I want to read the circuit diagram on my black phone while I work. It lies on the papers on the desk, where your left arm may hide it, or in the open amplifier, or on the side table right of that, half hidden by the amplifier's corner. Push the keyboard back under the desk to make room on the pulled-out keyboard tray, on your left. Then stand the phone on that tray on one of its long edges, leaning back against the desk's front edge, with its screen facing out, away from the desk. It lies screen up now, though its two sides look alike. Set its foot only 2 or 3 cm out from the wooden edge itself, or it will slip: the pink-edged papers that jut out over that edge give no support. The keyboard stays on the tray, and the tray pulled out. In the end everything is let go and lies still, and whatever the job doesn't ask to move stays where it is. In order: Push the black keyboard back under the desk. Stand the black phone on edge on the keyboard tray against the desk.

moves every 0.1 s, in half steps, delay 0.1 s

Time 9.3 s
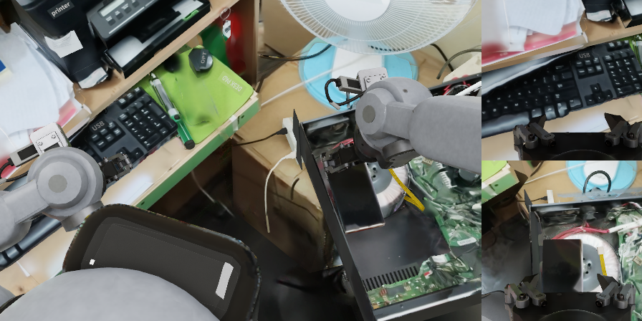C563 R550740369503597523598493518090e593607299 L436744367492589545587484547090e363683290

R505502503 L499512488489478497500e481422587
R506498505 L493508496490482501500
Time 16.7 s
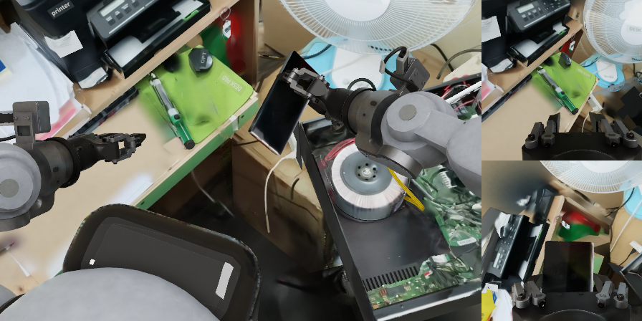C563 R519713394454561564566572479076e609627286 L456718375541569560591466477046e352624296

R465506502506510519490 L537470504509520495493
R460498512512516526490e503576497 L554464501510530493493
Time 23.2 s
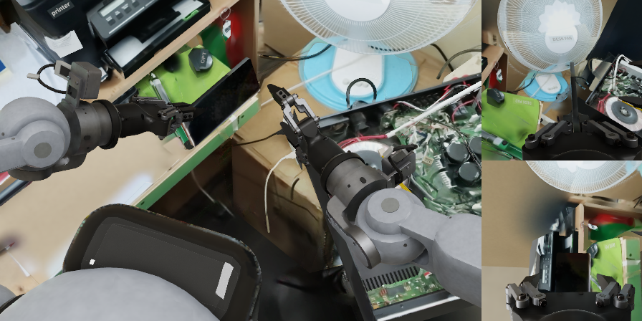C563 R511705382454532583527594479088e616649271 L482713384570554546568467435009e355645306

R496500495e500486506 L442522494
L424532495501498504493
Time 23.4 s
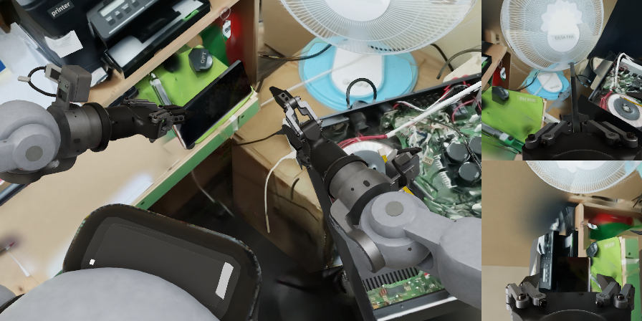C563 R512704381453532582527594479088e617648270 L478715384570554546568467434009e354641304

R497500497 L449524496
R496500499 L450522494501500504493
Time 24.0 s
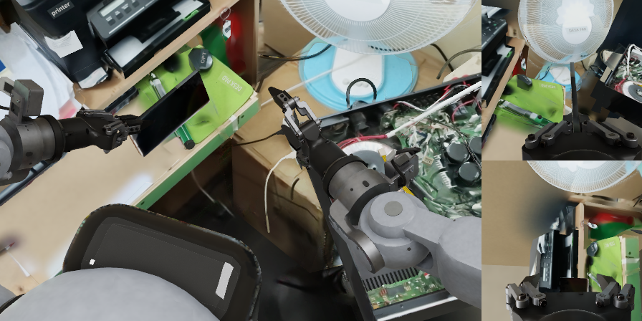C563 R511704380453532582528594479088e617647271 L460721383569555548569471434009e352627298

L440522494501500502493
L420530496
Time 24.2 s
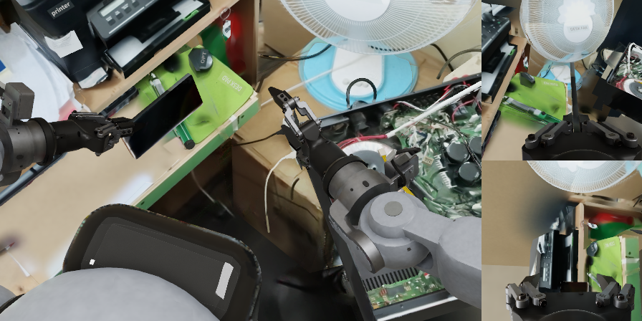C563 R511704380453532582528594479088e617647271 L456722383569554548569471433009e352625297

L447522497501498504493
L449522496e505474503
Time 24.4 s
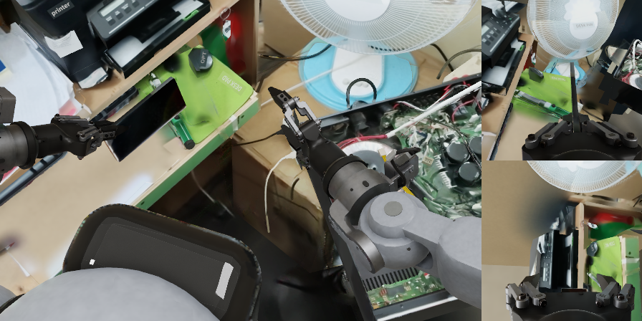C563 R511704380453532582528594479088e616647271 L449724383568555548569472434009e353621296

L440522494502500501493e507472504
L422530496502500506493
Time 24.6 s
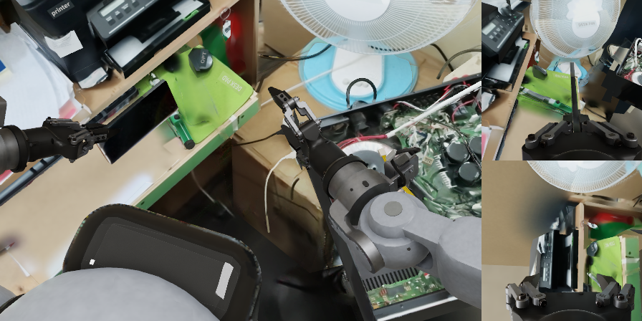C563 R511704380453532582528594479088e616647271 L445726382568554549569473433009e353619296

L444524495
L449526502
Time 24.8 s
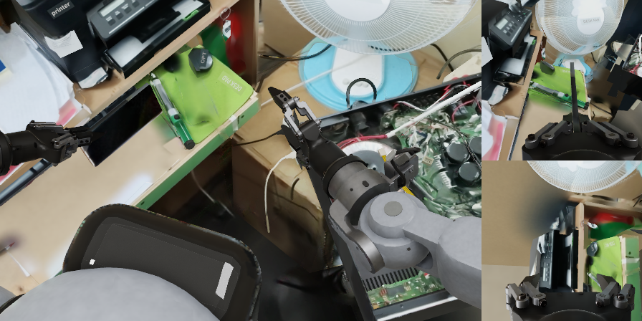C563 R511704380453532582528594479088e616647271 L438728382567555549570475433009e354617297

L443530506502500501493
L438534508
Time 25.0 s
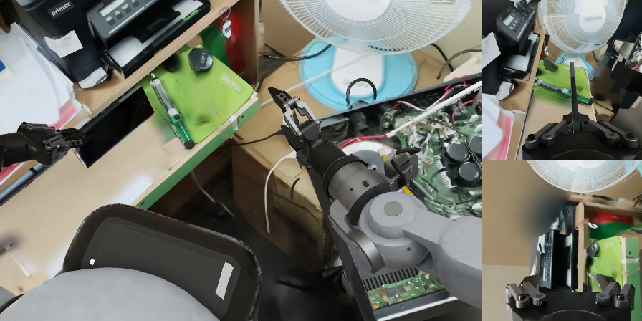C563 R511704380453532582528594479088e616647271 L433730382567555549570475433009e354617297

L451536510
L463534515
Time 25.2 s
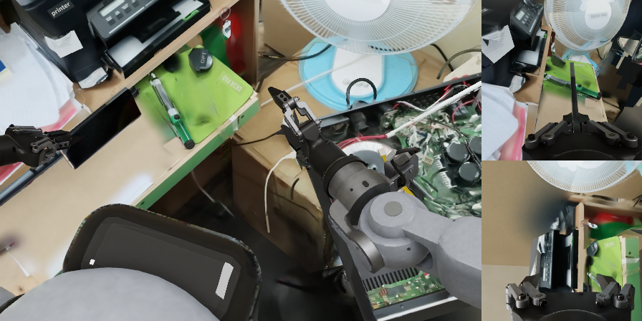C563 R511704380453532582528594479088e616647271 L428733383567555550570476433009e353618297

L470530517501500502493
L482518509
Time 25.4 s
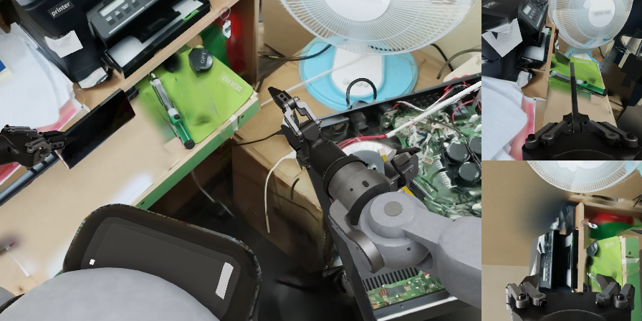C563 R511704380453532582528594479088e616647271 L424736385567555550570476433009e353621298

L486516508
L488516508
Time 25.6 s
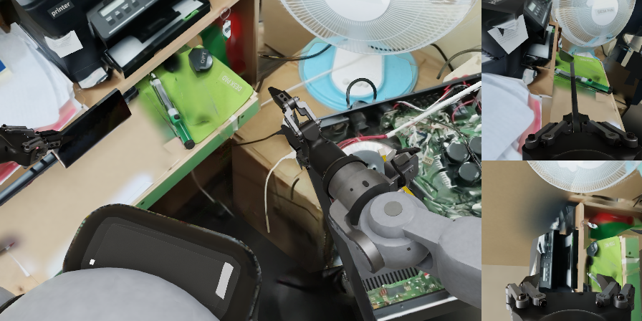C563 R511704380453532582528594479088e616647271 L423738386566556550570477433009e353622299

L486516508
L490514507
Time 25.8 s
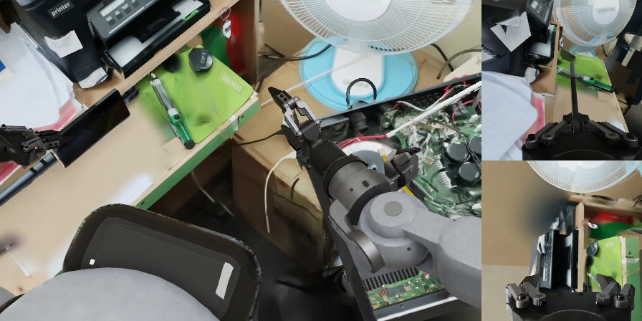C563 R511704380453532582528594479088e616647271 L422739387566556550570477433009e353624299

L491512505
L493510504
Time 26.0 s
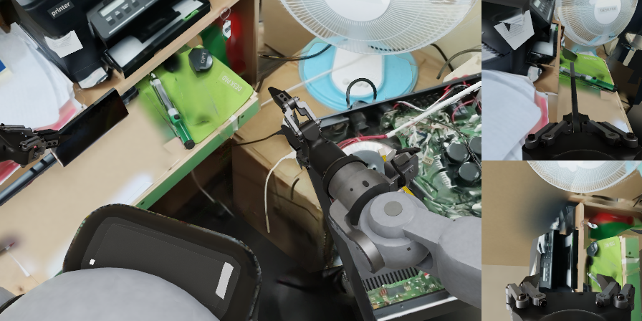C563 R511704380453532582528594479088e616647271 L421740388566555550570477433009e353625299

L493510504
L493510504501500502493
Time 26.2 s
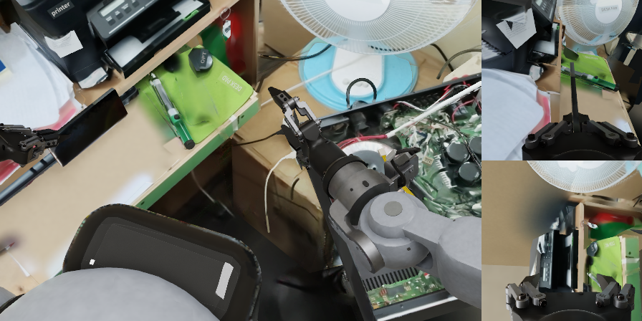C563 R511704380453532582528594479088e616647271 L420741389566556550570477433009e353626300

L493510504
L494508502
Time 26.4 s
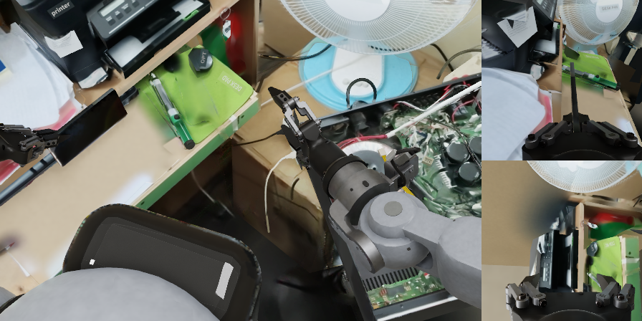C563 R511704380453532582528594479088e616647271 L420742389566556550570477433009e353627300

L496504499
hold
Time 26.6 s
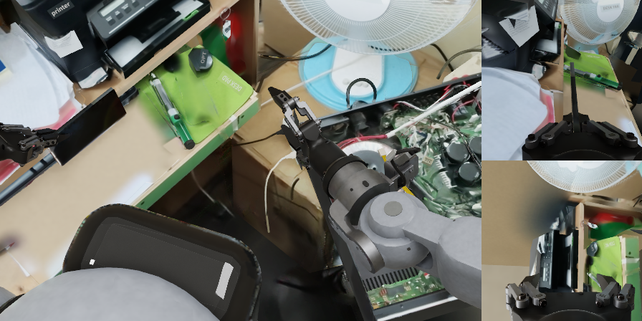C563 R511704380453532582528594479088e616647271 L419742390566556550570478433009e353627300

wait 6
L500508500
L499516502
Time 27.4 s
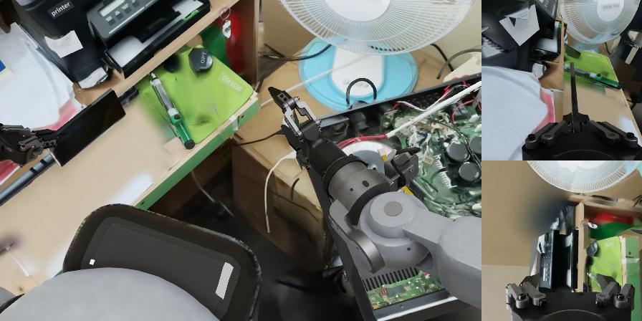C563 R511704380453532582528594479088e616647271 L419743389566556550570478433009e353627300

L501518502
L500514500
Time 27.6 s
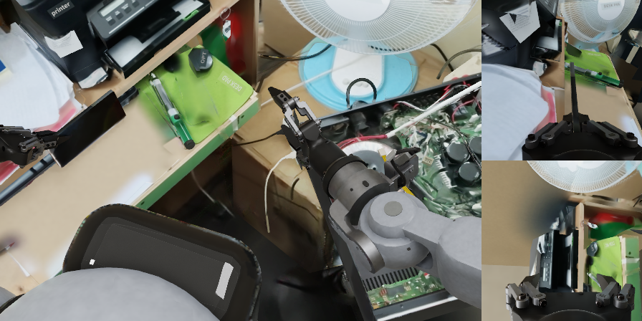C563 R511704380453532582528594479088e616647271 L419744390566556550570478433009e353629300

L500510500
L500508500
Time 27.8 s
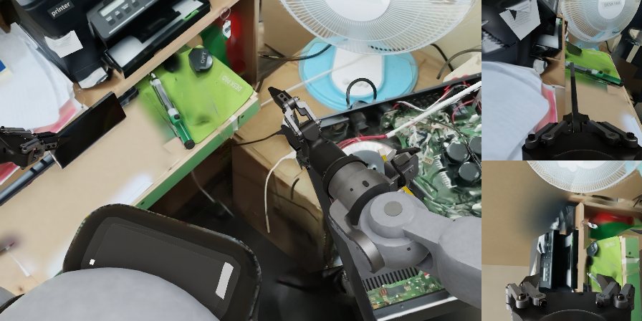C563 R511704380453532582528594479088e616647271 L419746390566556550570478433009e353630300

L500504500500500500514
L502502499500500500506
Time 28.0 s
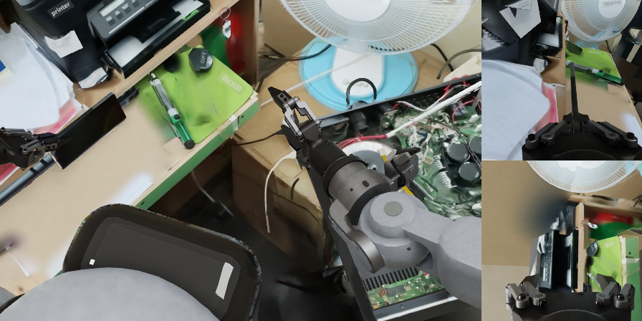C563 R511704380453532582528594479088e616647271 L419746390566556550571478433009e353630301

hold
hold
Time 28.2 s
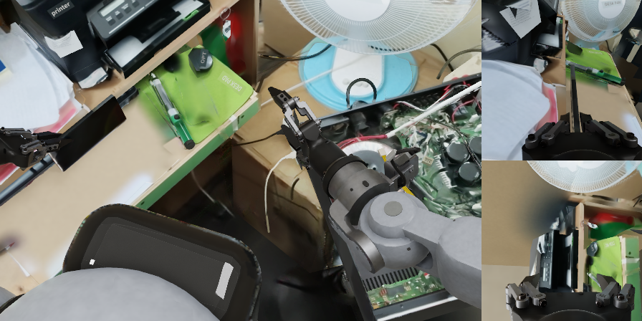C563 R511704380453532582528594479088e616647271 L419746390566556550570478433015e353630301

hold
hold
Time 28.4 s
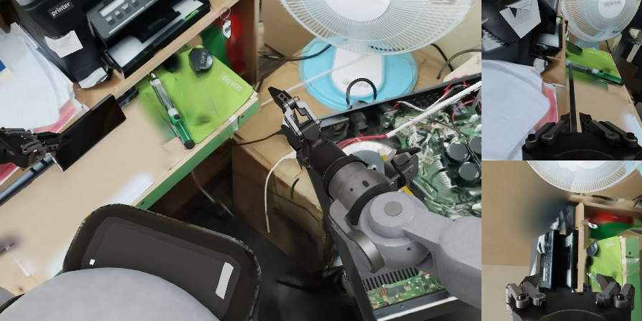C563 R511704380453532582528594479088e616647271 L419746390566556550570478433015e353630301

L499498502
L499494502
L495492506
L492490509
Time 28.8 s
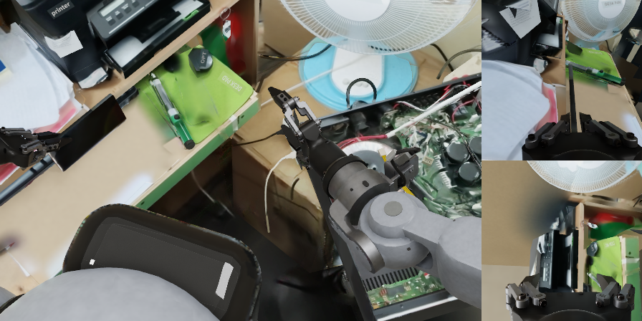C563 R511704380453532582528594479088e616647271 L419746390566556550570478433015e353630301

L490492509500500500504
L488494510
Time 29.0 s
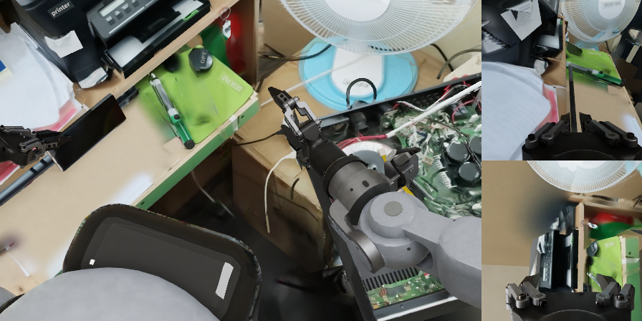C563 R511704380453532582528594479088e616647271 L418745390566556550570477432015e353630300

L492488509501498502508
L493480506501498502506
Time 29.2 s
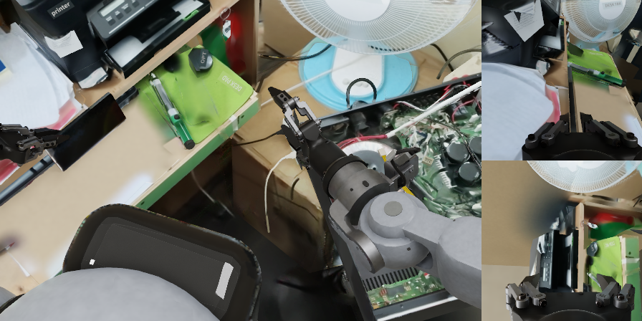C563 R511704380453532582528594479088e616647271 L417745391566556550570478433018e353629300

L494464495500500500509
L494454485500500500507
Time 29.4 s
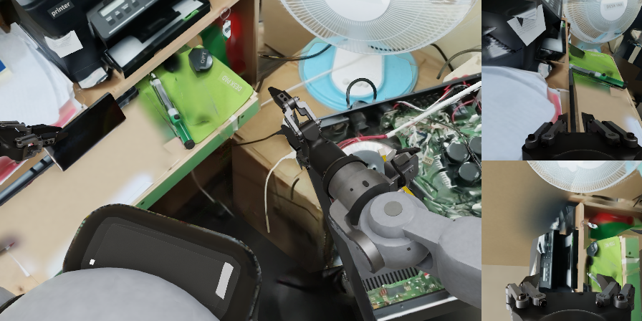C563 R511704380453532582528594479088e616647271 L417742391565556551571478433023e353627300

L512450461500500500509
L533452441500500500506
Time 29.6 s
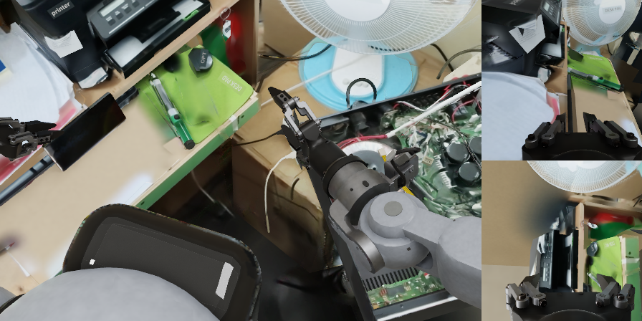C563 R511704380453532582528594479088e616647271 L416737389565556551571479433028e353622298

L535470442499502498506
L526486459
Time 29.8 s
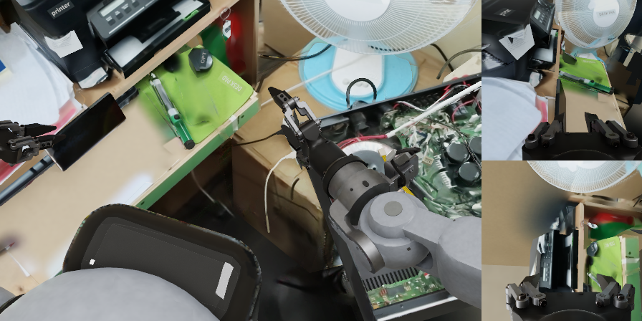C563 R511704380453532582528594479088e616647271 L419733384565556551571479433032e354615297

L515496473
L511494480
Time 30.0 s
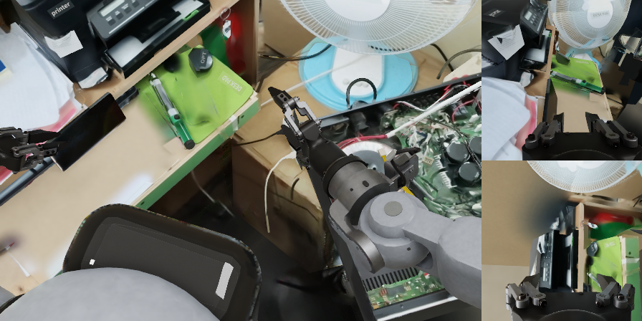C563 R511704380453532582528594479088e616647271 L422732381566556551570478432034e354613296

L510496483
L506496486
